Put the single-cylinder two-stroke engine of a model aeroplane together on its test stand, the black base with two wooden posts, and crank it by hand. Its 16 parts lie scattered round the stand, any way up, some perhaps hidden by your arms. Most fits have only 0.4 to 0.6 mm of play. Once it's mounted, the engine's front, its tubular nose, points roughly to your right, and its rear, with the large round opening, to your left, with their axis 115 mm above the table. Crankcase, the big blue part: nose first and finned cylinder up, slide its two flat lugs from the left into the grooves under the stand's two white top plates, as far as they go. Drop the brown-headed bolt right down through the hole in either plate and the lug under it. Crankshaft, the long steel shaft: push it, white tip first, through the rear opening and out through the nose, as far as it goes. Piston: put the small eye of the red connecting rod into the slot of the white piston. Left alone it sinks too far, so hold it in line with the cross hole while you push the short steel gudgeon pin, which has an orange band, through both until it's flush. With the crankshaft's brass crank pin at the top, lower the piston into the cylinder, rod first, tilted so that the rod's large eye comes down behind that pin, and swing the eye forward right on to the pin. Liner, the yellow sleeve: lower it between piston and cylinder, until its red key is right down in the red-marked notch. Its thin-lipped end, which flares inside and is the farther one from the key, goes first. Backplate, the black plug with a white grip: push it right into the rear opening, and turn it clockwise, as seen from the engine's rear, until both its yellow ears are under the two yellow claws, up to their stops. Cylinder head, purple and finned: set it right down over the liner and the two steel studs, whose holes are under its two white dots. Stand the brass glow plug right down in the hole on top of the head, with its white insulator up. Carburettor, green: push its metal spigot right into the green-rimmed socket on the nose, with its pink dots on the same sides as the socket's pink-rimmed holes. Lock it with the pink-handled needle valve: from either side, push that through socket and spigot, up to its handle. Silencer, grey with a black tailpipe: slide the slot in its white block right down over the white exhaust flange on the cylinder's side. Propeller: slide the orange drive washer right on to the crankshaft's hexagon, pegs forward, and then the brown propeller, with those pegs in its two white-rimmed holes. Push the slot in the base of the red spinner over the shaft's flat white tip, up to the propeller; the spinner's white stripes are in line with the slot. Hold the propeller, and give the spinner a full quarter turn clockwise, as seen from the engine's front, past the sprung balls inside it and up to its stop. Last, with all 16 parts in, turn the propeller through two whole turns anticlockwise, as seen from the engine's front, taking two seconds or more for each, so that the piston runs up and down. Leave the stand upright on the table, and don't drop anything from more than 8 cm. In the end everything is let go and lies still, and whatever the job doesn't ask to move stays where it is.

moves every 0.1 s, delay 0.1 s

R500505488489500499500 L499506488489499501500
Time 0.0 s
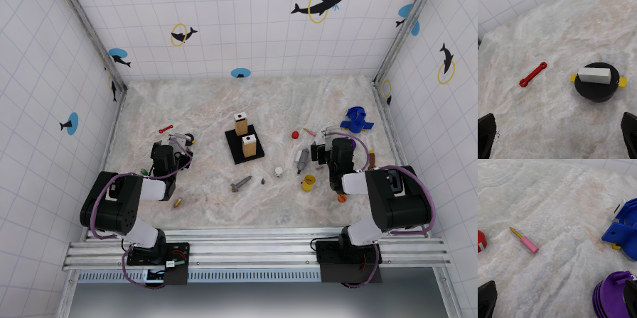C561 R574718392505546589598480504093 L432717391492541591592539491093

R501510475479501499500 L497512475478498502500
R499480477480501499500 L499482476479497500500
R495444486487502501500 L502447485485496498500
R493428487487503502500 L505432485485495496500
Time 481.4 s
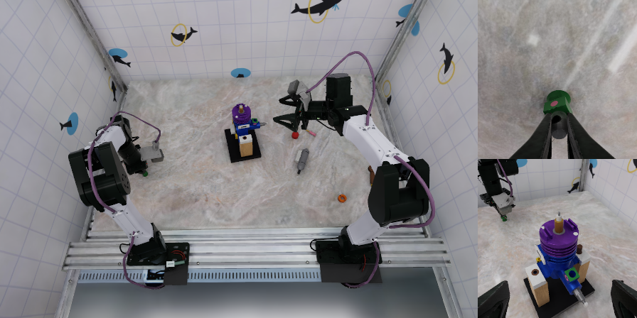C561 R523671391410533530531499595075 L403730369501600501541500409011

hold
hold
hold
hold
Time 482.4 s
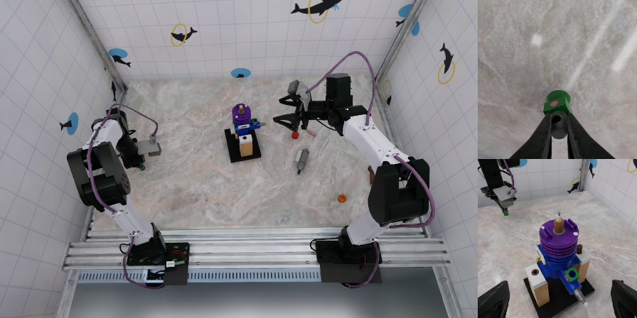C561 R523671391410533530531499595074 L402724372501600502541501409012

L503490490
L502490493
L502490495
L502491496
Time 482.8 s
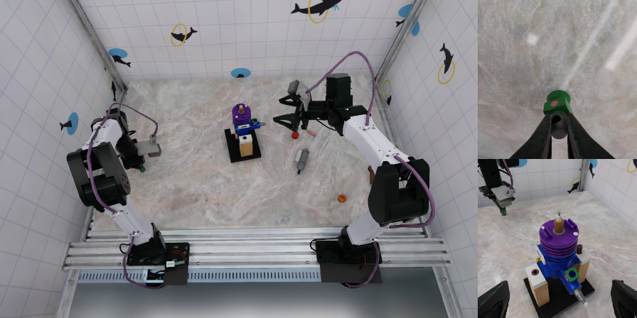C561 R523671391410533530531499595074 L402723370501600499541499409012

L501495497
L501499497
L501502498
L501502498
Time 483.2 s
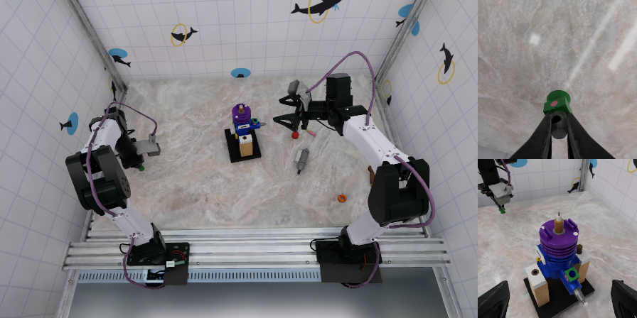C561 R523671391410533530531499595074 L402720370501600501541500409012

L500503498
L500502498
L500502499
L501502499
L501502499
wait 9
R498506497490501503500 L510497514508496505500
R495512495480502506500 L520494526515493511500
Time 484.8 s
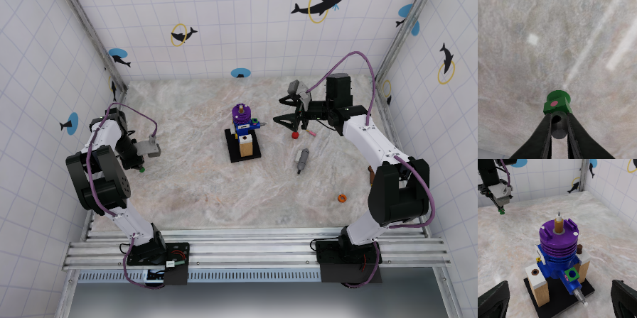C561 R523671391410533530531499595074 L403721369501600500542500409012

R492524491468503508493 L545488530524493514500
R489535487459503510493 L562483532531493514500
R488543482452502511490 L575480523538491508500
R486548477448502511494 L578477519543488502500
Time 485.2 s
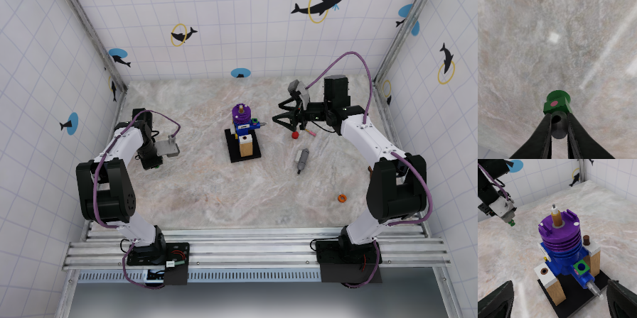C561 R522676391410534527536524590067 L420720372490598517539520410012

R486547474446502510491 L581474514547487491500
R487545471445503510494 L584469515550487482500
R488542470444503509491 L587469520549488471500
R488541468444503508494 L590468526547489463500
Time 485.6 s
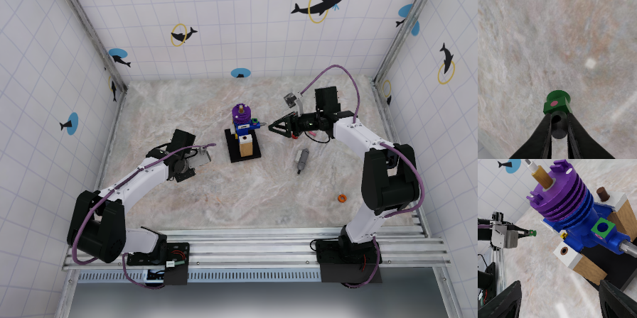C561 R519690387408537514536565566056 L448717368494586551540549422012

R489539468444504507492 L592469531543489456500
R489538465443504507494 L594467532539490451500
R491536464443504506491 L593469521533492447500
R491534464444504505494 L589470507528495445500
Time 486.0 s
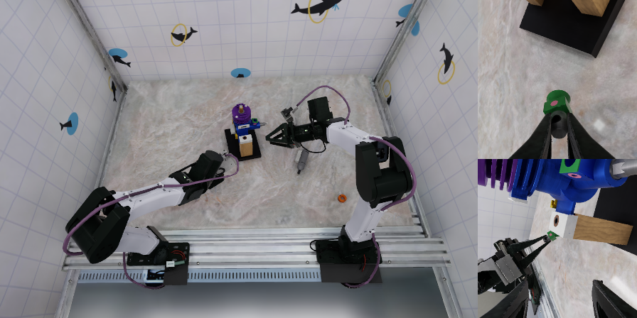C561 R517701381407536502535591523045 L476716370517564575558556440012

R492531465447503504492 L577473491522497447500
R493529465450503503495 L566475483516499450500
R495523469458502502495 L547478484511499459500
R496519472465501502500 L533480487508498468500
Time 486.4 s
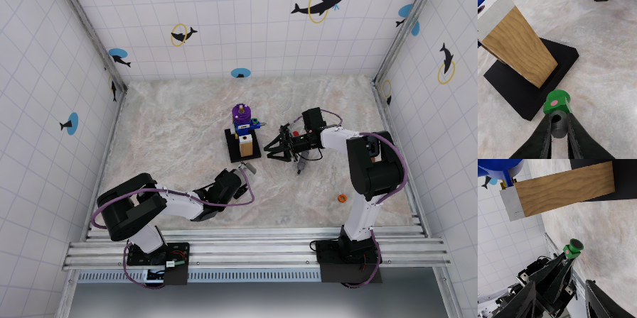C561 R515711374406533492534592479036 L498719363539544581573539444012

R497511478476500502500 L519478496507497476500
R498507481483499502500 L512479502506496482500
R498505483488498502500 L506482506505496486500
R498504484490498502500 L505485506504497489500
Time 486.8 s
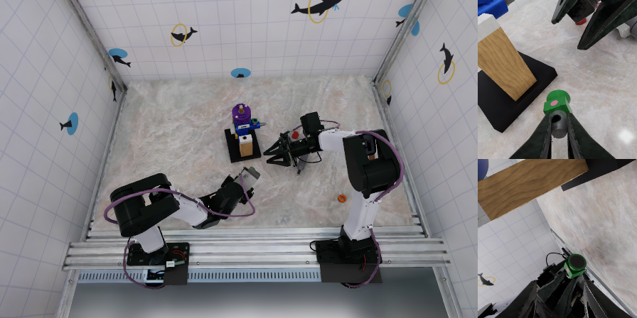C561 R515713372406532488534586463034 L503716359546534582578529444012

R498504484491498502500 L505488505504497491500
R498504484492498502500 L504490504503497492500
R499504487493498502500 L504491503503498493500
R500502492495499501500 L504489502503499494500
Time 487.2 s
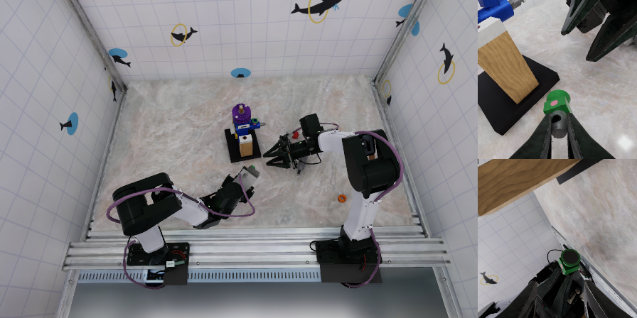C561 R514714369406530486533585459034 L503716360545532583580527446012

R500501496 L504490502503500495500
R500500498 L503493501502500496500
L502497500
hold
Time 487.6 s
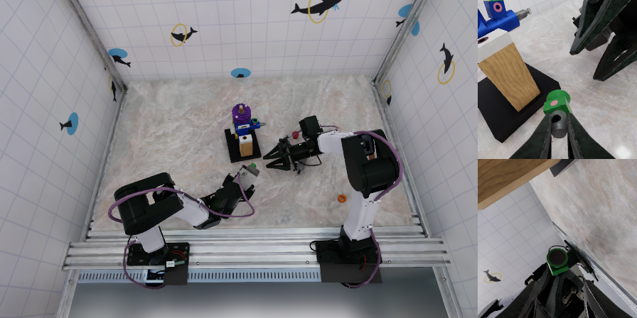C561 R514714368405529484533584456034 L504713361546527585582524448012

hold
hold
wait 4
R492501500
R486501500502500499500
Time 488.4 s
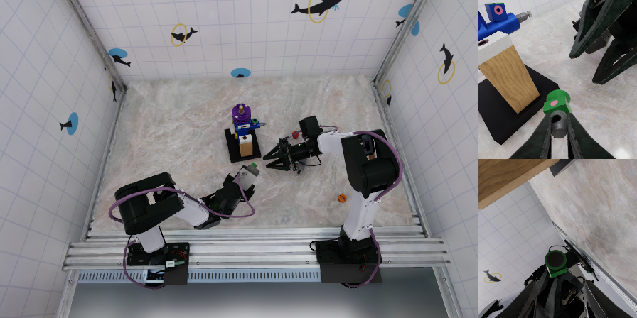C561 R514715367406529484533583455034 L504713361546527585582523448012

R482501501
R483499507505501499500
R487499511507502499500
R490500512507503499500
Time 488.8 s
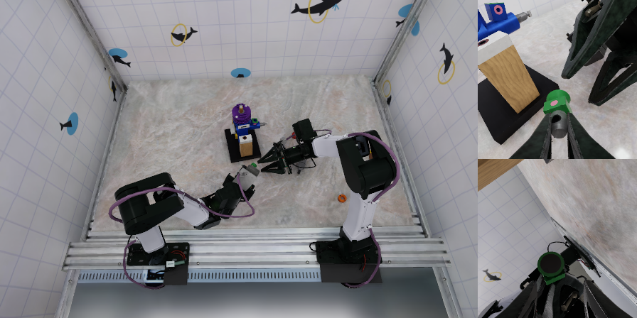C561 R509715364406528481534581453034 L504713361546527585582523448012

R491502510506503498500
R493502510506503498500
R493503509506503498500
R493504508505502499500
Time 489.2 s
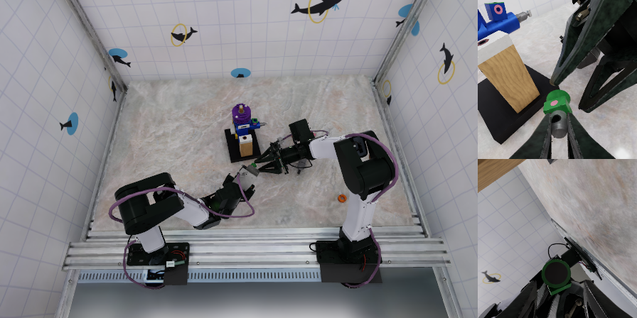C561 R507716364406529481534582453034 L504713361546527585582523448012

R495504507505502499500
R496503508505502499500
R498503509505503498500
R499503509505503498500
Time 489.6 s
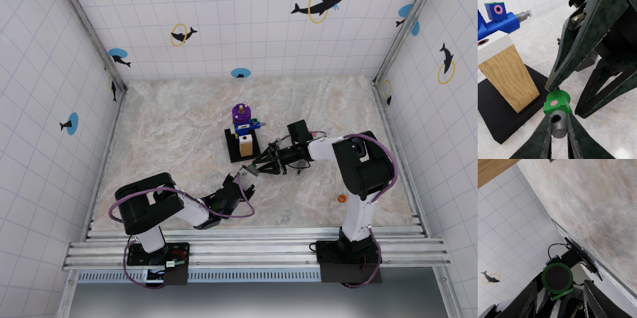C561 R505716364406528481534582453034 L504713361546527585582523448012

R499503509505502498500
R499503509506502499500
R499502508505502499500
R499501507504501500500
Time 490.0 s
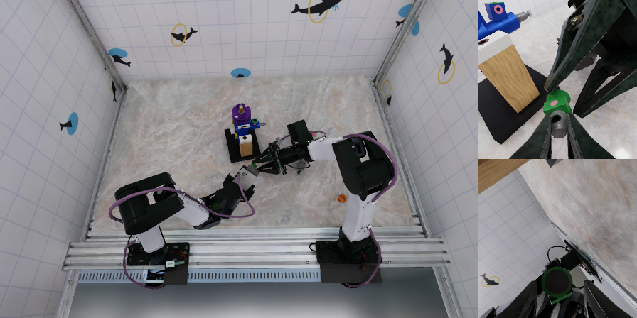C561 R505716365406530482535582455034 L504713361546527585582523448012

R500502504
R500502502
hold
hold
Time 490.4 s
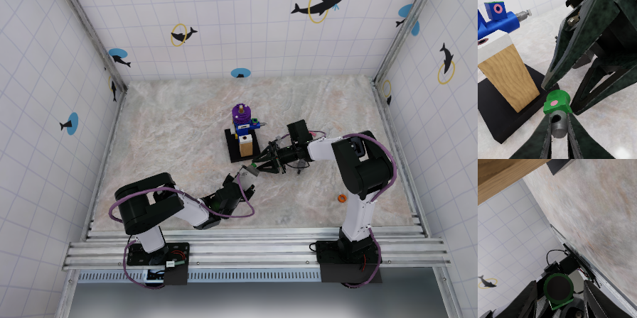C561 R505717366406531484535583456034 L504713361546527585582524448012

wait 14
R500498500500500500494
R500499500500500500494
R500499499500500500488
R500499499500500500488
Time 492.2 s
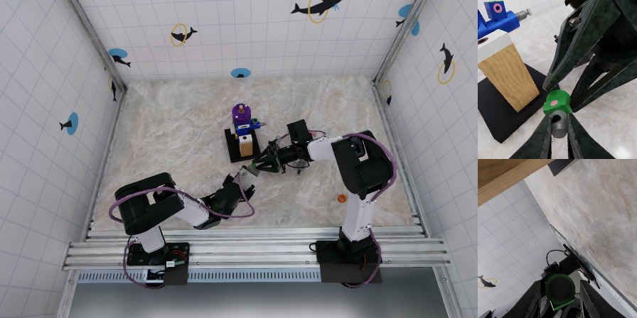C561 R505717366406530484534583457027 L504713361546527585582524448012

R500499500500500500488
R500499500500500500489
R500499500500500500494
R500499499500500500494
